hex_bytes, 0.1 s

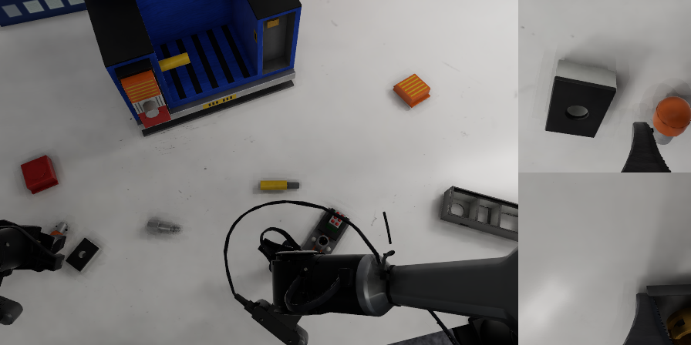R 72 669 97, 14 97 20, -82 0 58, 44. L -341 646 142, 12 92 37, -95 -1 32, 38. Camera 683, 0 93 37, 100 0 0

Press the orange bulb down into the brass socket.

800800800800800800AED7FD8038257FC7FA7FF9CF
